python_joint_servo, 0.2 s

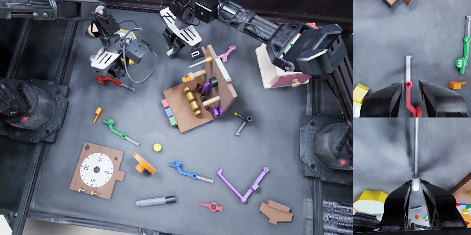R joints -33 51 -43 15 78 98, 263 57 32, -18 17 -97, -69 -72 0, 12. L joints 42 5 33 -24 62 69, 135 200 60, -37 -15 -92, -90 28 32, 18. Camera -128 -18 718, 23 4 -97, 13 -99 -1
right.servo_j([-0.568, 0.894, -0.744, 0.265, 1.358, 1.718])
right.gripper.move(0.012)
left.servo_j([0.726, 0.086, 0.574, -0.423, 1.075, 1.196])
left.gripper.move(0.018)

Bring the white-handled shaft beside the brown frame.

right.servo_j([-0.585, 0.855, -0.674, 0.285, 1.332, 1.699])
right.gripper.move(0.000)
